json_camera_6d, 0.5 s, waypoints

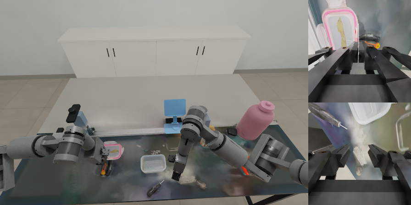R 110 329 708, 0 69 73, 35 -68 65, 43. L -255 290 752, -1 57 82, 6 82 -57, 2. Base. Camera 818, 0 -70 -72
{"right": {"position": [0.110, 0.329, 0.708], "rotation": [-0.939, -0.253, 0.235, 0.345, -0.680, 0.647], "gripper": 0.043}, "left": {"position": [-0.255, 0.290, 0.752], "rotation": [0.998, -0.042, 0.039, 0.057, 0.822, -0.567], "gripper": 0.002}, "base": [0.000, 0.000, 0.000]}

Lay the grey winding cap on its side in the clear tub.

{"right": {"position": [0.234, 0.372, 0.691], "rotation": [-0.856, -0.375, 0.355, 0.516, -0.616, 0.595], "gripper": 0.044}, "left": {"position": [-0.255, 0.290, 0.752], "rotation": [0.998, -0.041, 0.039, 0.056, 0.822, -0.567], "gripper": 0.000}, "base": [0.000, 0.000, 0.000]}
